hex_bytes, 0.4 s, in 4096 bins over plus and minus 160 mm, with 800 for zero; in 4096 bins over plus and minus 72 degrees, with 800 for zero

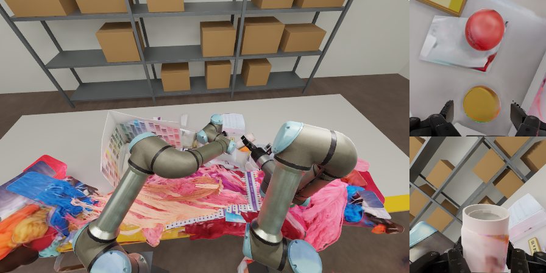R 237 760 642, -33 18 93, 66 74 9, 50. L 68 994 737, 0 100 -1, 21 -1 -98, 77. Camera 1033, 0 75 66, 100 0 0

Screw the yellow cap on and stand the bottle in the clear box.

800800800800800800E267FE8048EE80080080024B
